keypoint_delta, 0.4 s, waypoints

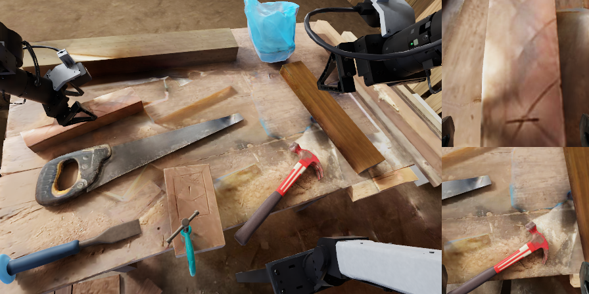R 252 247 299, -12 89 44, 96 0 27, 98. L -298 504 405, 50 79 35, 58 0 -82, 94. Camera 567, 11 85 51, 99 -13 0

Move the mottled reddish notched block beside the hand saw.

R500500500 L497526496502498495502504495
